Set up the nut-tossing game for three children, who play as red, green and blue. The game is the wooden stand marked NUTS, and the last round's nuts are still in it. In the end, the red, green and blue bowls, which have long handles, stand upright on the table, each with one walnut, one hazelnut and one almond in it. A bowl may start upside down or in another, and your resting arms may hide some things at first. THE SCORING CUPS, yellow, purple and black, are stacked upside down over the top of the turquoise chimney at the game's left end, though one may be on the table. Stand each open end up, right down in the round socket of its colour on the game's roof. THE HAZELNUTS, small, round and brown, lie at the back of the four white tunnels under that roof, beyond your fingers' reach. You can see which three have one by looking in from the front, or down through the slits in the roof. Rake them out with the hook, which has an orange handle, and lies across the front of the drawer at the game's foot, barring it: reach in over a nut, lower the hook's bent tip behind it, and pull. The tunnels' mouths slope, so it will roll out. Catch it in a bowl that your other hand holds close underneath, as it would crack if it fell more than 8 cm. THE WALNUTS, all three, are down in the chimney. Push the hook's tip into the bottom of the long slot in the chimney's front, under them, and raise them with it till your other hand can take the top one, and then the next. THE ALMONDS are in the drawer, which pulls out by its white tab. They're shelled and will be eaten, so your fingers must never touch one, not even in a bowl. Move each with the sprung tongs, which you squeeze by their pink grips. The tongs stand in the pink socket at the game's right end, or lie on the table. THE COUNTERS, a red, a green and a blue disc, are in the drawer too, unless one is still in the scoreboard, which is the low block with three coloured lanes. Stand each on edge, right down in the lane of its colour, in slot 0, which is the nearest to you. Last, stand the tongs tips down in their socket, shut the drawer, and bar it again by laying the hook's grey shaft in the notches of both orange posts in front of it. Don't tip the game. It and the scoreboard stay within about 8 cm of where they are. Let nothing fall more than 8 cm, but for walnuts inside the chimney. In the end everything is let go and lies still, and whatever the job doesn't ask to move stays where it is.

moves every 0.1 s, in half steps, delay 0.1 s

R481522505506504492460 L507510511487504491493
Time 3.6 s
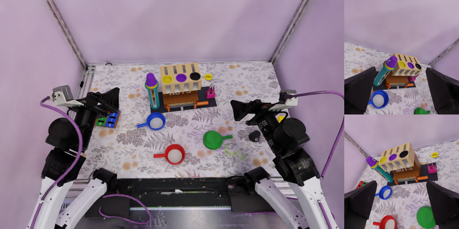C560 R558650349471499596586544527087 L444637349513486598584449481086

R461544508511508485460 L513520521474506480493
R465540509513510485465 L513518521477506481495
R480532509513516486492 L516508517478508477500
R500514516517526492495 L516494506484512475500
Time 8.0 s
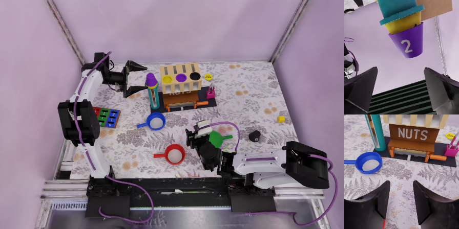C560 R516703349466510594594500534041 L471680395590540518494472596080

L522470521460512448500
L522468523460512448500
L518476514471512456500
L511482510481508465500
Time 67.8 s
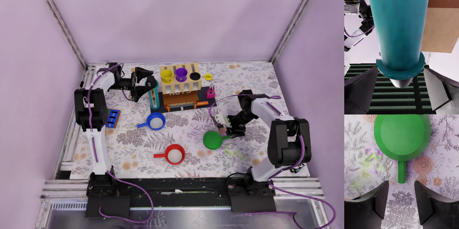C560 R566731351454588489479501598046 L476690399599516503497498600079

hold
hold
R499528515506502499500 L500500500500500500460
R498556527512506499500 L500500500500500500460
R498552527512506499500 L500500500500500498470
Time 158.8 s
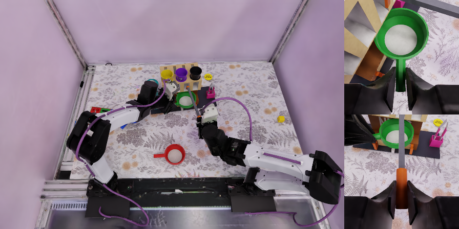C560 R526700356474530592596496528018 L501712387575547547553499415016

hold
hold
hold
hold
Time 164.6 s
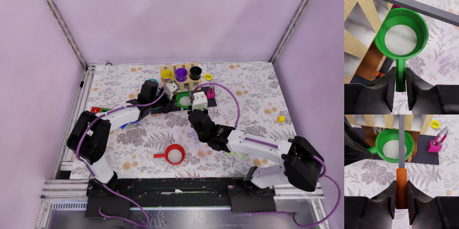C560 R522701367483535592597492521018 L501712387575548546553499415016

R524514453502492501490
R524516453502492501490
R521518460502492501490
R520516464502494501490
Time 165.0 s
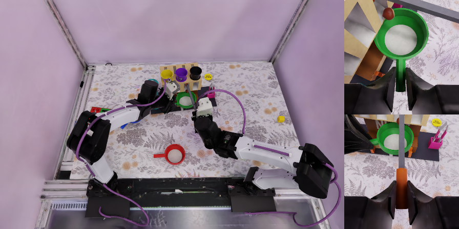C560 R524701361478533592596494526018 L501712387575548546553499415016

R520514471
R516512473502496501490
R517512475502496501490
R520516474502496501490
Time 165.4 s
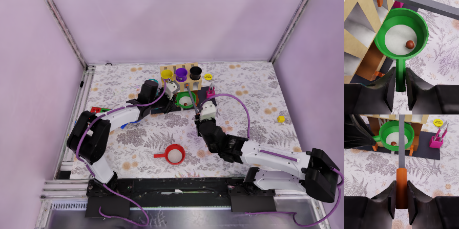C560 R526700358475532592596496528018 L501712387575548546553499415016

R519516475
R514516480
R511516485
R510520489
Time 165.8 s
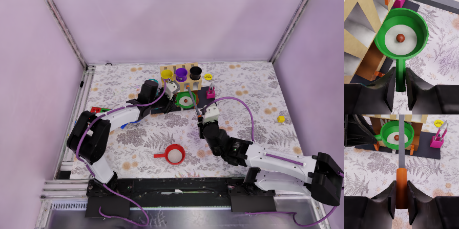C560 R527699356473530592596498529018 L501712387575548546553499415016

R512522489
R512522489
R512522491
R511518493
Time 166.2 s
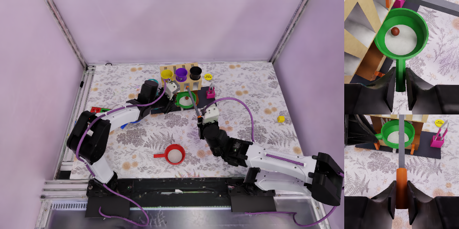C560 R527700355472530591595497530018 L501712387575548546553499415016

R508510498
R504502499
hold
hold
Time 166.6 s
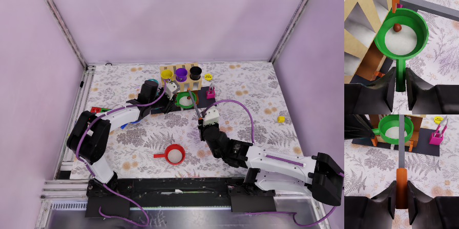C560 R528702354473531591595495529018 L501712387575548546553499415016

hold
hold
hold
hold
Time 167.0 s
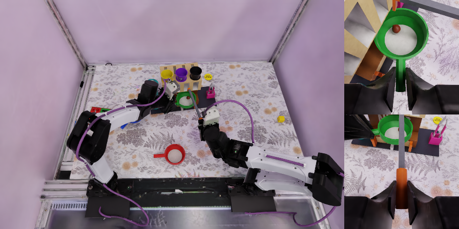C560 R528702354474531591596495529018 L501712387575548546553499415016

hold
hold
hold
hold
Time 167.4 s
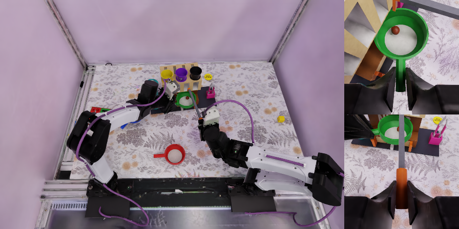C560 R528702354474531591596495529018 L501712387575548546553499415016

hold
R477496491500498492490 L488502474
R456492482502498481490 L477506448501502498490
R445490485501498479490 L458512428
R446476499502502483490 L440518416498500500490
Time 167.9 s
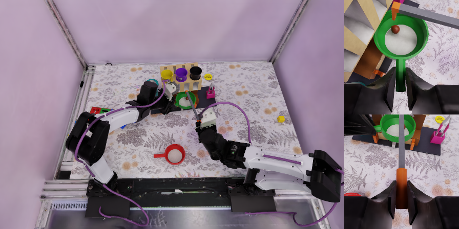C560 R525703352473533590594490532018 L500712385575547546553499415016

R459468510504506491490 L438518423
R471468517503508495490 L432520432
R476474518502506500490 L422528435496498501490
R482478521500508500490 L418532434494500501490
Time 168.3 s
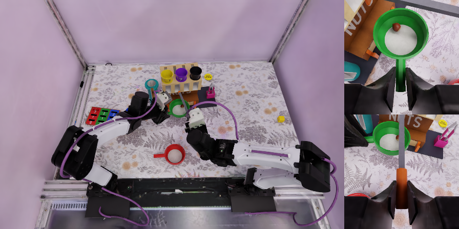C560 R518702352475534591593483532018 L489714373574547548555500416016

R486480520500506502490 L437528443492502502490
R490480519500506502490 L439530437490504502490
R495482514501506504490 L435540429488504503490
R495480514501506504490 L424550416484504504490
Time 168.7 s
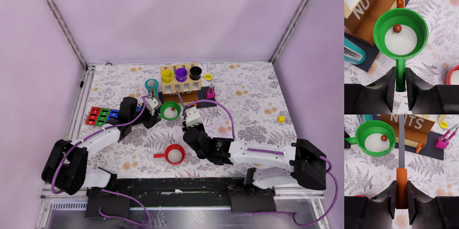C560 R516702353476535591593482532018 L480713369573545551557502418016

R495480514501506504490 L438548425484504504490
R497480513501506504490 L441544426486506501490
R498484511501504504490 L440546422486506501490
R501492506 L425550413484504500490
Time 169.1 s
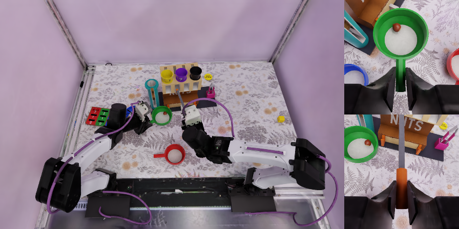C560 R515700354476534591594484530018 L469715363571546554559503419016

L424548409485502499490
L428548408483504498490
L435552405481506497490
L437554404480506493490
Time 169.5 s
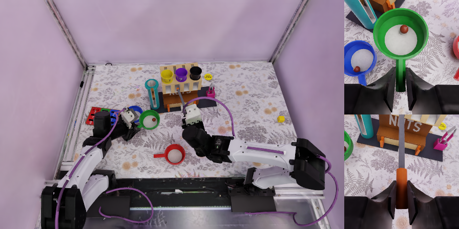C560 R516700354477534591594484530018 L456714357567544559564506423016

L442554399479506491490
L452552398480508486490
L461554400482508486490
L468550405484510483490
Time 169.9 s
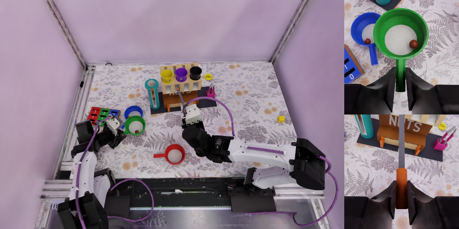C560 R516700354477534591594484530018 L439719348560548564570507429016

L473540416490510484490
L484544444497512488490
L497548472509514496490
L512544491514512497490
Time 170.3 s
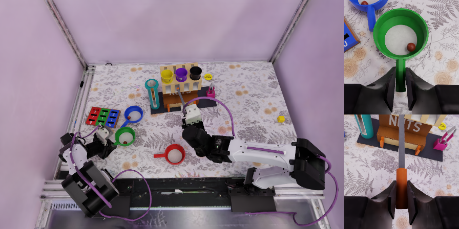C560 R516700354477534591594484530018 L428728341558553562571503430016

L529542485505506488490
L543538473494500477490
L544524471491500473490
L541522467488498474490
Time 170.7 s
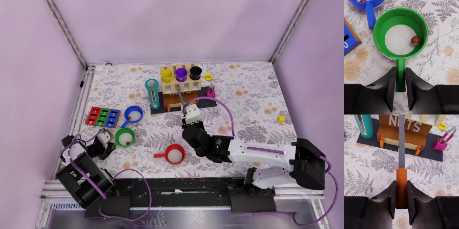C560 R516700354477534591594484530018 L428732343559551562568510428016

L541520465486498477523
L538518464487498479523
L540518463487500479521
L538516464487500479500
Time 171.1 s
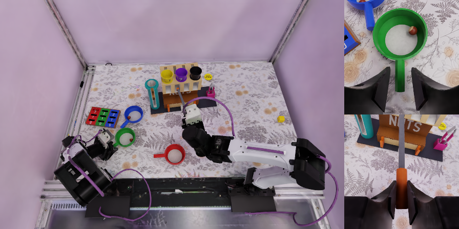C560 R516700354477534591594484530018 L428733342560550563569508428038

L536512469487500481500
L528504479492498483500
L521498487495498487500
L515494492498498490500
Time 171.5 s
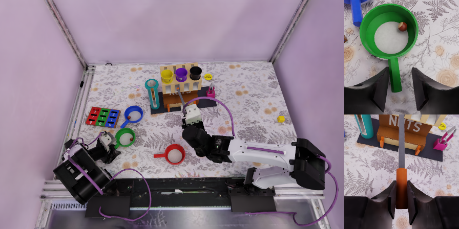C560 R516700354477534591594484530018 L431735339562550560569502428038

L508492498499500494500
L502494501
L499496504
L505468497497498495511
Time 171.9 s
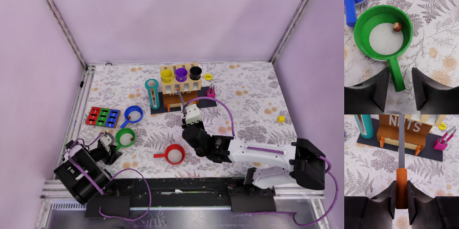C560 R516700354477534591594484530018 L433735338564549560569498428038

L512442491489498490511
L514430488487498489508
L533426498491512496500
L557434498492526500500
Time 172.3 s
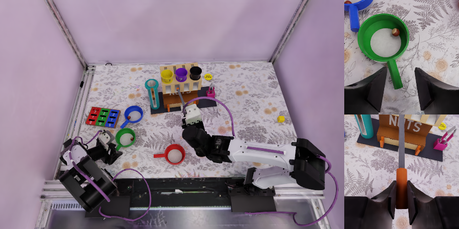C560 R516700354477534591594484530018 L434727337564548560570495429048

L555454499494528501500
L555464499494524501500
L554474501492520500500
L565474503492524502500
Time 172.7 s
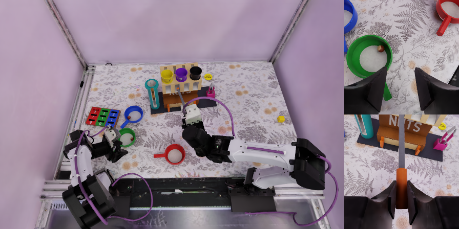C560 R516700354477534591594484530018 L445722336574548547557493418048

L569478506497526503500
L566484510497522503500
L569492512495520503500
L546498518498510507500
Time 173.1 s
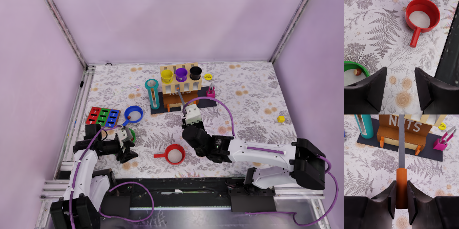C560 R516700354477534591594484530018 L461718332585546526536486408048

L548508519499510506500
L549518523501508506500
L560522518501514506500
L548520521503510505500
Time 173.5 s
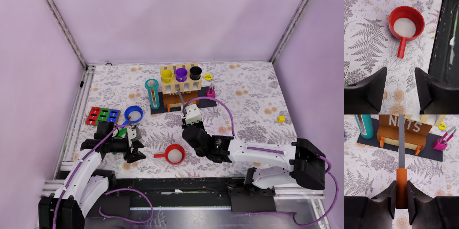C560 R516700354477534591594484530018 L471719328588547511522481404048

L539518532507504504500
L529518536511502503500
L530520530511506503500
L527518526511506503500
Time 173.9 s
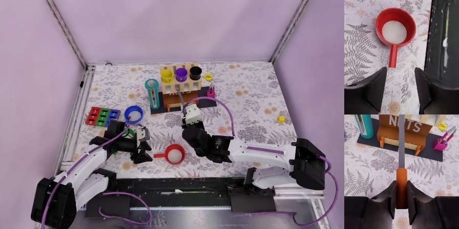C560 R516700354477534591594484530018 L476722328588547504517476404048

L523516527513504503500
L521512528515502501500
L521512526515502501500
L520512524513502501500
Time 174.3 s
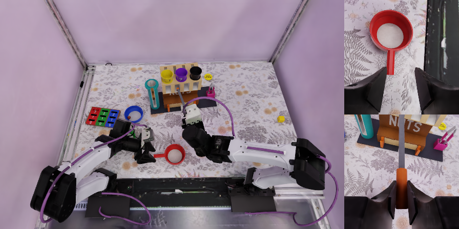C560 R516700354477534591594484530018 L480724328588547498511475404048

L520512522513504501500
L518510522513502501500
L512506524513500501500
L508502525513498501500
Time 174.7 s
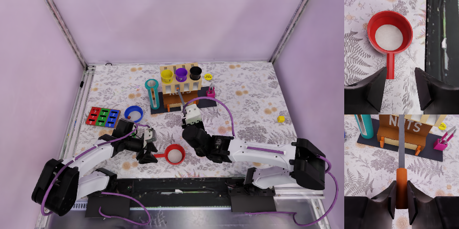C560 R516700354477534591594484530018 L482726328588547496509474404048

L506502523513498503500
L505500521513498503500
L507500521513498501500
L506500523513496501500
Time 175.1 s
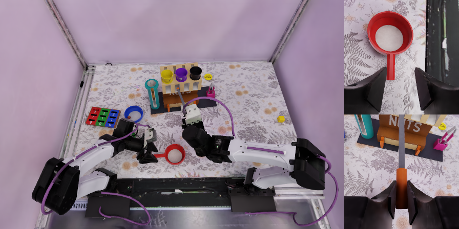C560 R516700354477534591594484530018 L482726328588547496508475403048

L503500520511496502500
L499502515507496502500
L499502506
hold
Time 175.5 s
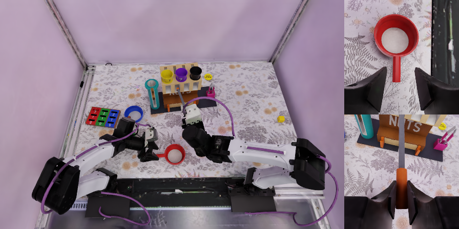C560 R516700354477534591594484530018 L483726331588547499510480402048

hold
hold
hold
R498498507502502500490 L503524505503500497494
R497494511502504500490 L508550515509500496494
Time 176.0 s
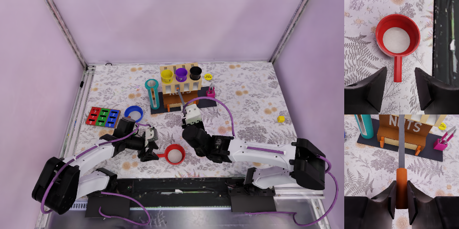C560 R516699354477534591594484530018 L483726331588547500510481402047

R494494516 L505570505503500497495
R492496518500506500490 L501568498498500500500
R493498520500506498490 L505532505
R491500521500506498490 L507506513509500496500
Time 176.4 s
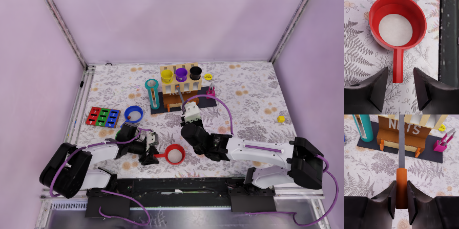C560 R515698357478534592595484528018 L482737329587549498511476403043

R495500514 L507494513509500496460
R499502506 L504496507505500497460
L500500502501502498471
L500500500501502498484
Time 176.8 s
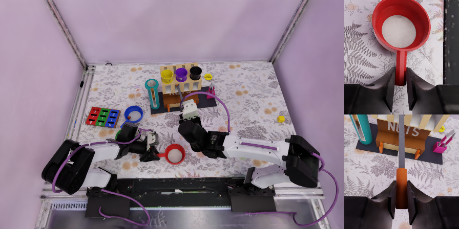C560 R514698359480534592595484526018 L483737331588548500511479403017

L502500500501502498484
L501500496500502498484
L501500496
hold
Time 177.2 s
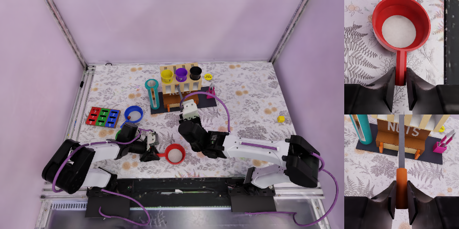C560 R514698359480534592595484526018 L483737331588548500511480403017

L501500496
L501500496
L498482490494502501490
L496468484493502504490
L494462483491502504490
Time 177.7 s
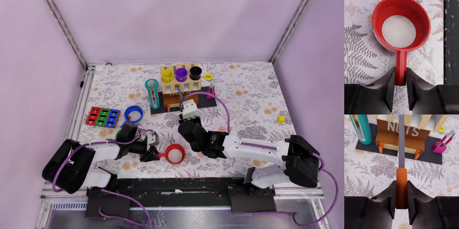C560 R514698359480534592595484526018 L483737330588548499511478403017

L499454496498502500490
L505454511
L507456513
L510456516505500497490
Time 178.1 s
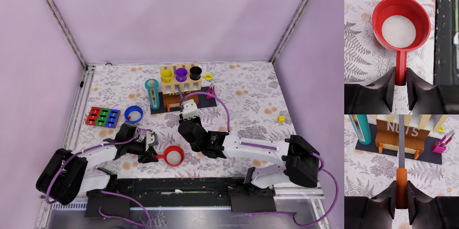C560 R514698359481534592595484526018 L482734328587549497511476404017

L508456517507500496490
L509456518509500496490
L509456520507500496490
L511456520507500496490
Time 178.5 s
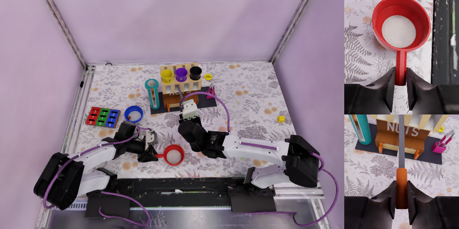C560 R514698359481534592595484526018 L482731328587549498511477403017

L509462518507500496490
L508468517507500496490
L508472517507500496490
L508472517507500496490
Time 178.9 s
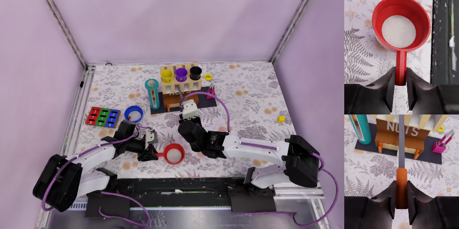C560 R514698359481534592595483526018 L482730329587549498511477403017

L508472517507500496490
L508472517507500496490
L508474515505500497490
L505482511
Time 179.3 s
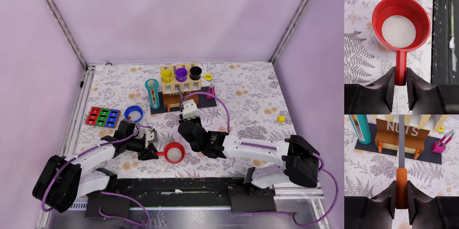C560 R514698359481534592595483526018 L483728330588548499510479403017

L501494504
hold
L501502496
hold
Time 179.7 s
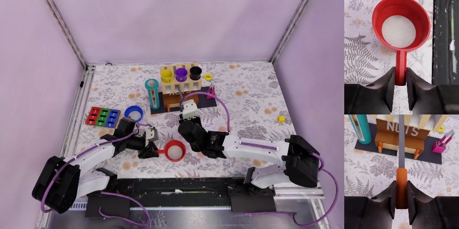C560 R514698359481534592595483526018 L483726331588548499510480403017

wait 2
L503496530500486500490
L507488560500472500490
L508488566502468500490
L510482590504460501490
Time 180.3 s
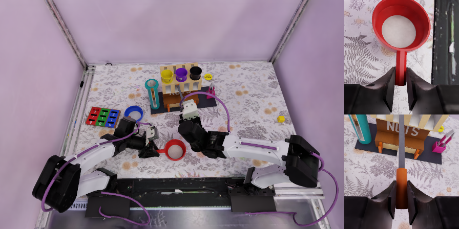C560 R514698359481534592595483526018 L484726332588547501514477404017

L507478605506452501490
L505480596506458501490
L505478604508452500490
L504476610508448500490
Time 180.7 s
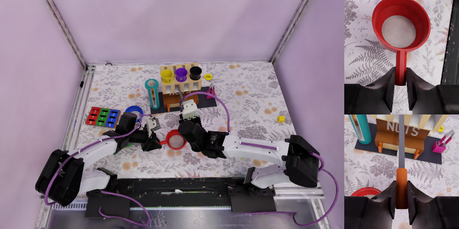C560 R514698359481534592595483526018 L485724342587548514528476407017

L501480595506456501490
L502474602508452500490
L501472607508448500490
L501474597508454500490
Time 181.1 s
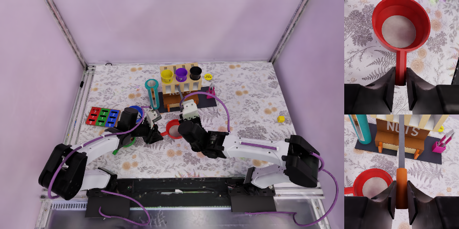C560 R514698359481534592595483526018 L485722353581549531547475415017

L503472604510452500490
L505470606510452500490
L506470601510456500490
L509472597512464499490
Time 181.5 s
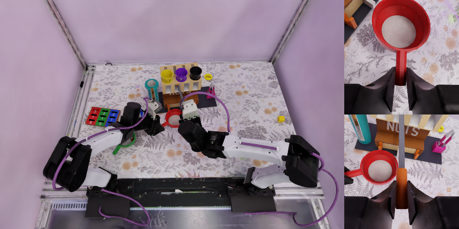C560 R514698359481534592595483526018 L487720364574551544561475425017

L511474586512474499490
L512476575510480500490
L512478565510484500490
L507476556512488499490
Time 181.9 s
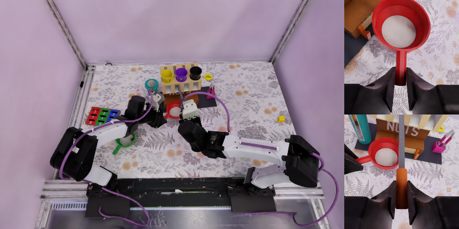C560 R514698359481534592595483526018 L489719372571551549566475429017

L502480549512490499490
L499484546510490500490
L500484543510492500490
L500482543510492500490
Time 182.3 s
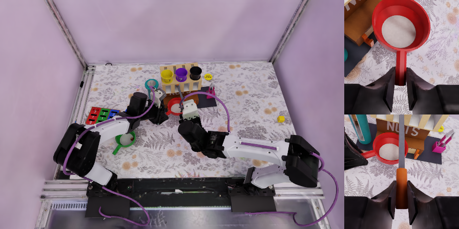C560 R514698359481534592595483526018 L490718375571550549566475429017

L498482544510492500490
L495484538510492500490
L494488532508492500490
L491490529509492502490
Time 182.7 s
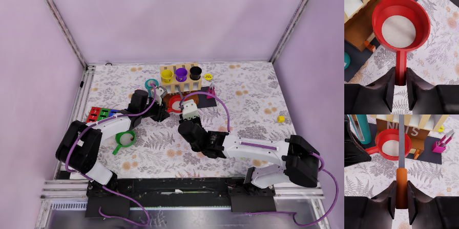C560 R514698359481534592595483526018 L491717377571549550566476429017

L490490527509492502490
L490490527508492500490
L490492525509492502490
L490492525509492502490
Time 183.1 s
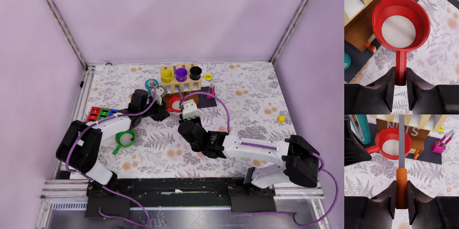C560 R514698359481534592595483526018 L491717378571549550567476430017

L493490520508494500490
L496490517508496500490
L498492511506498499490
L501494506
